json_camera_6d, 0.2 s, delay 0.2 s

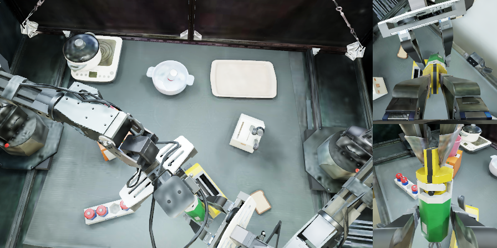R 17 181 642, -70 -23 68, 57 -75 33, 38. L -10 139 589, 44 62 65, -73 66 -14, 10. Camera 877, 2 -41 -91
{"right": {"position": [0.017, 0.181, 0.642], "rotation": [-0.433, -0.614, -0.660, 0.567, -0.755, 0.330], "gripper": 0.038}, "left": {"position": [-0.010, 0.139, 0.589], "rotation": [0.518, 0.418, -0.747, -0.734, 0.665, -0.138], "gripper": 0.010}}

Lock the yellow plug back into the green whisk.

{"right": {"position": [0.017, 0.181, 0.642], "rotation": [-0.436, -0.610, -0.662, 0.564, -0.758, 0.326], "gripper": 0.000}, "left": {"position": [-0.012, 0.146, 0.606], "rotation": [0.087, 0.714, -0.695, -0.907, 0.345, 0.240], "gripper": 0.000}}
